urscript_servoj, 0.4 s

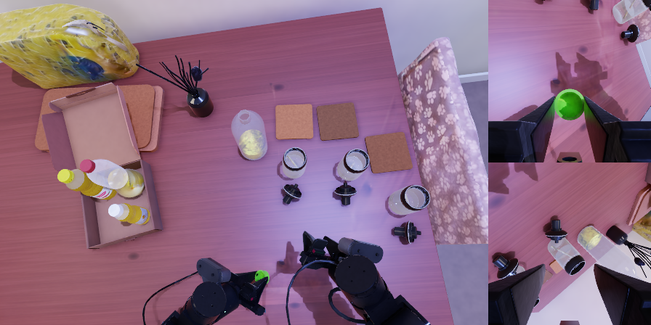R joints 37 78 58 -24 1 58, 310 -74 166, 59 42 -69, 15 78 60, 56. L joints -42 72 29 1 16 -39, 222 51 87, 38 -67 -64, -30 -74 60, 31. Camera 298 -5 851, 25 12 -96, 1 -99 -12
servoj([0.6389, 1.3557, 1.0136, -0.4235, 0.0252, 1.0108]) # right
rq_move(94) # right
servoj([-0.7288, 1.2638, 0.5148, 0.0239, 0.2832, -0.6832]) # left
rq_move(164) # left

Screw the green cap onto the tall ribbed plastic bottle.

servoj([0.5958, 1.2979, 0.8159, -0.0432, -0.1371, 0.7460]) # right
rq_move(92) # right
servoj([-0.5951, 1.3053, 0.4931, 0.2171, 0.4774, -0.8044]) # left
rq_move(255) # left
